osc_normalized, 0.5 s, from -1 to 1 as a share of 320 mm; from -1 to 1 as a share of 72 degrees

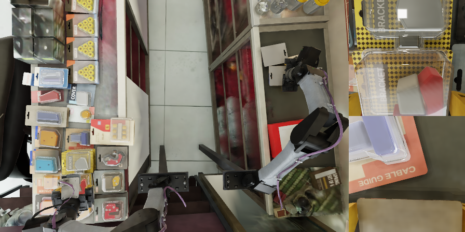R 455 -397 22, 14 -34 -93, -99 2 -16, 88. L 14 503 151, 30 16 -94, 1 -99 -17, 77. Camera 273 188 974, 1 -6 -100, -1 -100 6

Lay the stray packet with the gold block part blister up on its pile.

[-0.014, 0.002, 0.073, -0.010, -0.023, 0.000, -0.65, -0.015, 0.001, -0.001, -0.002, 0.000, 0.017, -0.13]
